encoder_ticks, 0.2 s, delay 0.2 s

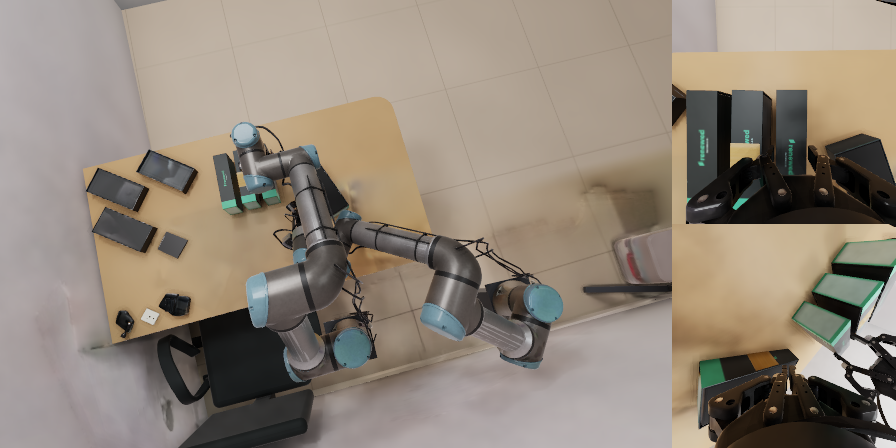R joints 146 -38 73 -156 -134 99, 515 365 94, 79 -7 -61, 53 59 61, 7. L joints 93 -62 86 -114 -90 -178, 649 473 110, -1 0 -100, 3 -100 0, 57. Camera 167 325 1441, 17 -4 -98, -22 -97 0
3706,1613,2877,269,527,3172,7,3107,1347,3026,752,1026,18,57

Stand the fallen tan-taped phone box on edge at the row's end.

3706,1613,2877,269,527,3172,6,2993,1289,3097,783,1114,-176,88
